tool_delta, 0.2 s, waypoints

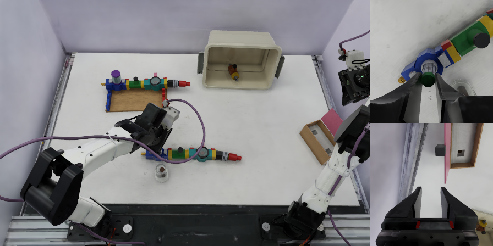R 566 766 567, -6 96 28, -96 3 -29, 34. L -85 878 443, 26 87 43, 86 0 -52, 16. Camera 954, 1 85 52, 100 -1 0

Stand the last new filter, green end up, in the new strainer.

R500500500500500500466 L500500500500500500539
